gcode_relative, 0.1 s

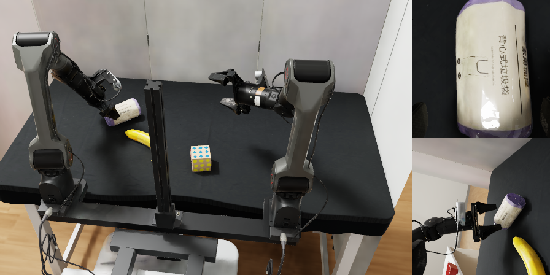R 305 -99 214, 46 87 -19, 19 -31 -93, 99. L 365 275 60, 34 -37 -87, -75 -67 0, 89. Camera -767 -181 979, 74 8 -67, 11 -99 0

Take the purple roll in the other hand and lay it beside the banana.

T1 G91 G1 X0.0 Y0.0 Z0.0 A0.0 B0.0 C0.0 S99.3
T2 G91 G1 X-3.5 Y4.2 Z15.4 A0.0 B0.0 C0.0 S89.6
